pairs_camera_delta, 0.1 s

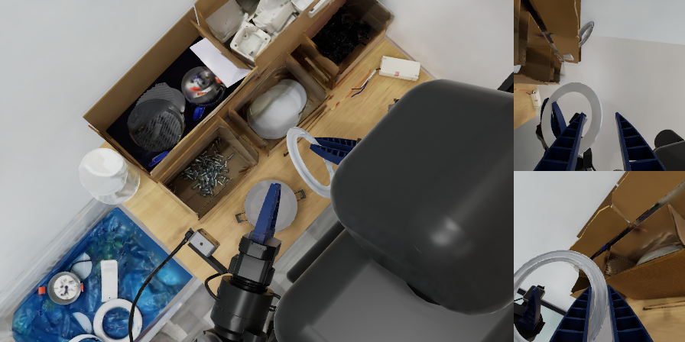R 107 -42 1119, -97 -24 8, 19 -50 84, 20. L 31 35 1021, 28 -96 -5, -18 0 -98, 40. Camera 1226, 0 -15 -99

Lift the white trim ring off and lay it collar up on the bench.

R: position x=+31 y=-12 z=+12 rotation rx=+9.1 ry=+15.0 rz=+1.8 grip=-20 | L: position x=+0 y=+2 z=+15 rotation rx=-14.4 ry=+0.1 rz=-3.5 grip=+4
